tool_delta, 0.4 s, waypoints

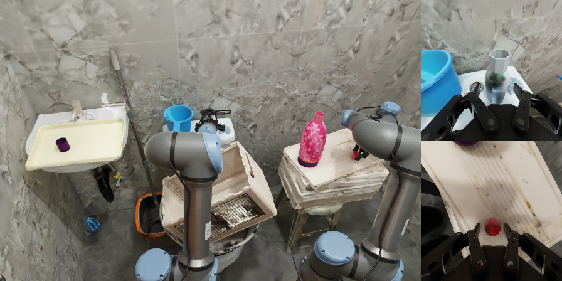R 750 1076 1069, -17 99 3, 17 0 99, 60. L 2 959 1165, 7 53 85, 100 0 -8, 80. Camera 1761, 0 67 74, 100 0 0

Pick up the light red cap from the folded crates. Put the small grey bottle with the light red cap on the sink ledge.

R500501501500500500440 L500500509500500500457
